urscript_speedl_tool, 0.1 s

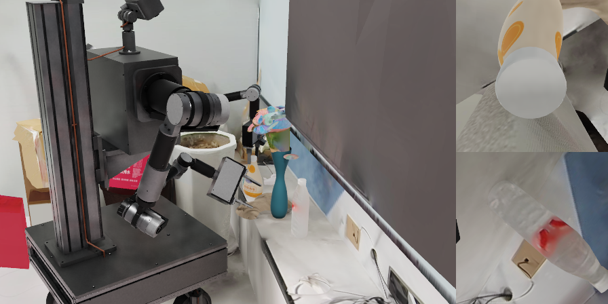R 95 803 1734, 84 53 10, 38 -73 57, 82. L 107 778 2059, -1 100 -1, -40 -1 -91, 82. Camera 952, 0 34 94, 100 0 0

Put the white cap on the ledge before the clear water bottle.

speedl(in_tool([0.000, 0.000, 0.000, 0.00, 0.00, 0.00]), a=5) # right
rq_move(0) # right
speedl(in_tool([0.004, -0.013, -0.008, -0.06, 0.01, -0.03]), a=5) # left
rq_move(21) # left
